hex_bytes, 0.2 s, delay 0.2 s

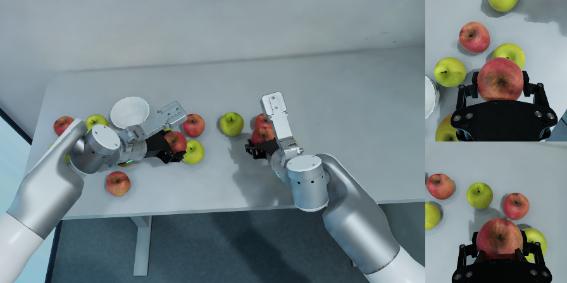R 59 755 451, -22 64 74, 96 0 28, 58. L -161 763 457, 41 77 49, 56 21 -80, 56. Camera 874, -7 85 51, 100 8 0

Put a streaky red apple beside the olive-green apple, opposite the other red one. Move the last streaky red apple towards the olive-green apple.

6DA69A8E98498027C2C366FE7BE90480D7FB7F9CA4
